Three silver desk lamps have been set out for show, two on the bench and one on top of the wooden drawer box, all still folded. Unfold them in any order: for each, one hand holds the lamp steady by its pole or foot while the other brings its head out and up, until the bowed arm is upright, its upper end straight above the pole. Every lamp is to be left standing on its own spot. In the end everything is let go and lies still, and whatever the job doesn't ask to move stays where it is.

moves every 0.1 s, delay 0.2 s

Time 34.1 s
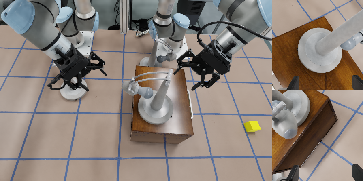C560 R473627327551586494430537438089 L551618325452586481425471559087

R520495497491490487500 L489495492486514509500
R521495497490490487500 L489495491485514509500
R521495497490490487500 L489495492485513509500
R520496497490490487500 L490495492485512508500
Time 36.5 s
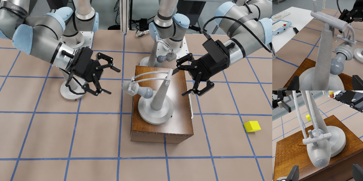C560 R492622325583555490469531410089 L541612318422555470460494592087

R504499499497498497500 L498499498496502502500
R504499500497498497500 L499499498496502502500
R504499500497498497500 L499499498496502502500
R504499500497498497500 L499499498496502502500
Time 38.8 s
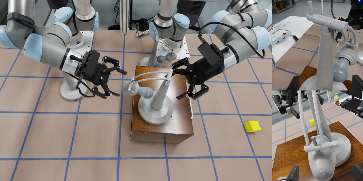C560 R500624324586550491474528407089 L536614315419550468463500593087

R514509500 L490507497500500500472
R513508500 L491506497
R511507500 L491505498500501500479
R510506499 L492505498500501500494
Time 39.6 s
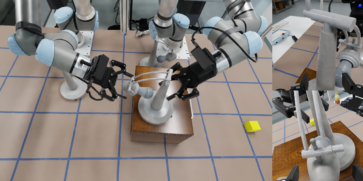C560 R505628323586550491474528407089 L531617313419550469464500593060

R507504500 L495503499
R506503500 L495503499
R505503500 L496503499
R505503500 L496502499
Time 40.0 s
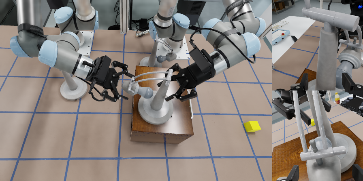C560 R507628323586550491474528407089 L530618313419549469464500593060

R504503500 L496502499
R504503500 L496502499
R504502500 L497502499
R504502500 L497502500
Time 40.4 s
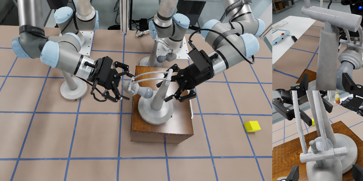C560 R508629323586550491474528407089 L529618313419549469464500593060

R504502500 L497502500
R504502500 L497502500
R504503500 L496502499
R504503499 L496502499
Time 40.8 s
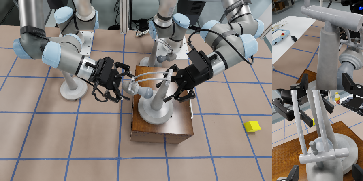C560 R509629323586550491474528407089 L529619313419549469464500593060

R504502499 L496502499
R503502500500500500460 L497502500500500499460
R502501500500500500460 L498502500500500499460
R501501500500500500460 L499501500500500499460
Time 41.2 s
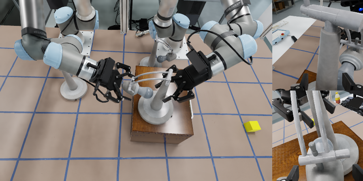C560 R510630323586550491474528407089 L528619312419550469464500593060

hold
R501500500500500500460 L499500500500500500460
R501500500500500500460 L499500500500500500461
R500500500500500500460 L499500500500500500465
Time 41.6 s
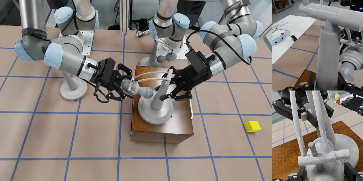C560 R510630323586550491474528407062 L528619312419550469464500593035

R500500500500500500460 L499500500500500500465
R500500500500500500460 L500500501500500500465
hold
hold
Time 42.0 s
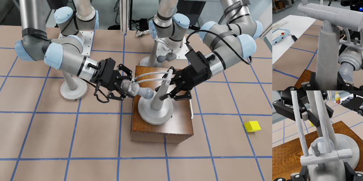C560 R510630323586550491474528407062 L528619312419550469464501593035

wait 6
R495496502
R491492503500502500490
R487489505500503500490
R484486506501504500490
R483484506501504501490
R482483506501504501490
R482482506500504501490
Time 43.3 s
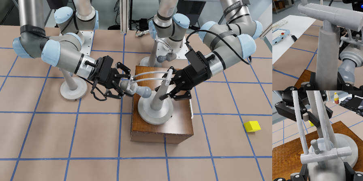C560 R507628324586550489472528408062 L528619312419550469464501593035

R482481506500505501490
R483480505500505500490
R484479505500505500490
R484479505500505501490
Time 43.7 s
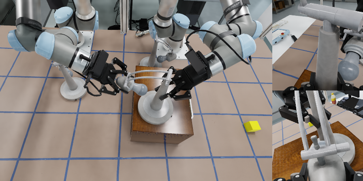C560 R503624325585551487469529409062 L528619313419550469464501593035

R485479505500504501490
R485478504499504501490
R486478504499504501490
R487478504499504501490
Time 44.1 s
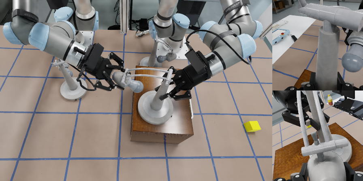C560 R500619326584551484465529411062 L528619313419550469464501593035

R487477504499505501490
R488477504499505501490
R489476503499505501490
R489476503499504501490
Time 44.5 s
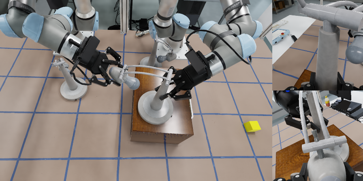C560 R497614327583552480462528412062 L528619313419550469464501593035

R490476503499504501490
R491475503498504501490
R491475502498504501490
R492475502498504501490
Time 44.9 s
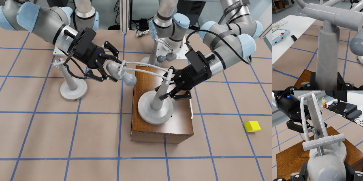C560 R494609328582552477459527413062 L528619313419550469464501593035

R493475502498504501490
R493474502498504502490
R494474501498504502490
R495473501498504502490
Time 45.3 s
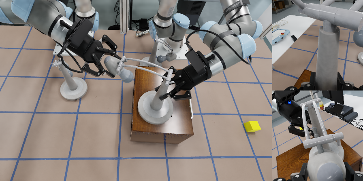C560 R493603329581553474456525414062 L528619313419550469464501593035

R495474501498504502490
R496474500497504502490
R497474500497504501490
R498474500497503502490
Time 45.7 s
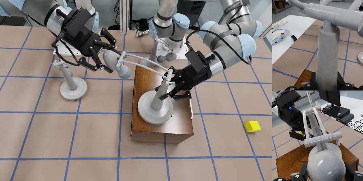C560 R492597329579554470453523415062 L528619313419550469464500593035

R499474500497503502490
R500473499497503502490
R500473499497503502490
R501473499497503502490
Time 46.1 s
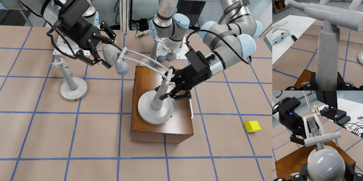C560 R491592329578554467450521416062 L528619313419550469464500593035

R502474499497503502490
R503474499497503502490
R503474498497503502490
R504474498497503502490
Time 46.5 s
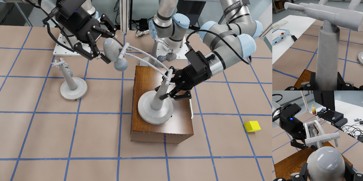C560 R492586328576555464448518417062 L528619313419550469464500593035

R504475498497503502490
R505475498496503502490
R506475497496502502490
R507475497496502502490
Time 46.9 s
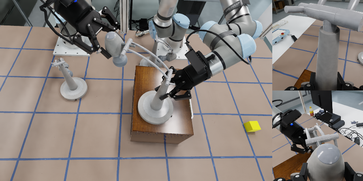C560 R493580328574555461446515417062 L528619313419550469464500593035

R508475497496502502490
R509475496496502502490
R509476496496502502490
R510477496496502502490
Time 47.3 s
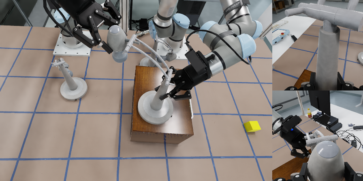C560 R495574327573555458444512418062 L528619313419550469464500593035

R510477496496502502490
R511478496496502502490
R512478495496501502490
R512478495496501502490
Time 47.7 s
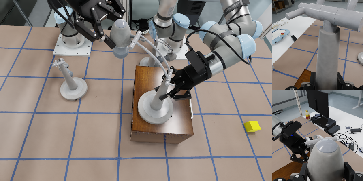C560 R497569326571555456443508418062 L528619313419550469464500593035

R513478495496501502490
R513479495496501502490
R514479494496501502490
R515480494496501502490
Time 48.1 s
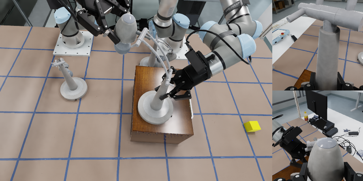C560 R500564325570555454442505419062 L528619313419550469464500593035

R515480494496501502490
R516481494496500502490
R516482493496500502490
R517482493496500502490
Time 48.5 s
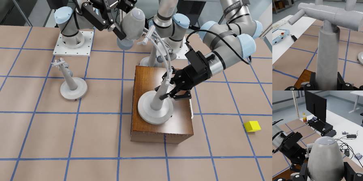C560 R504560324569554452442501419062 L528619313419550469464500593035

R517482493496500502490
R517483493496500502490
R518484493496500502490
R518485493496500502490
